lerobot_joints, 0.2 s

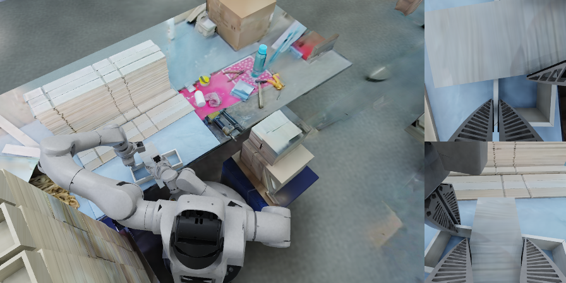R joints -58 6 -62 -99 42 -58 -47, 388 304 82, 54 46 -71, 65 -76 -1, 94. L joints -50 73 159 -110 -49 44 -26, 369 422 46, 0 0 -100, -86 -52 0, 7. Camera -154 -27 1358, 48 2 -88, 9 -100 3
{"right_j1.pos": -57.8, "right_j2.pos": 6.5, "right_j3.pos": -62.1, "right_j4.pos": -98.6, "right_j5.pos": 41.6, "right_j6.pos": -57.5, "right_j7.pos": -46.8, "right_grip.pos": 78, "left_j1.pos": -50.4, "left_j2.pos": 72.6, "left_j3.pos": 159.0, "left_j4.pos": -109.7, "left_j5.pos": -48.9, "left_j6.pos": 43.8, "left_j7.pos": -26.4, "left_grip.pos": 6}

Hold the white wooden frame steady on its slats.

{"right_j1.pos": -57.9, "right_j2.pos": 5.9, "right_j3.pos": -62.9, "right_j4.pos": -97.6, "right_j5.pos": 40.9, "right_j6.pos": -56.0, "right_j7.pos": -46.0, "right_grip.pos": 75, "left_j1.pos": -50.4, "left_j2.pos": 72.6, "left_j3.pos": 159.0, "left_j4.pos": -109.7, "left_j5.pos": -48.9, "left_j6.pos": 43.8, "left_j7.pos": -26.4, "left_grip.pos": 2}
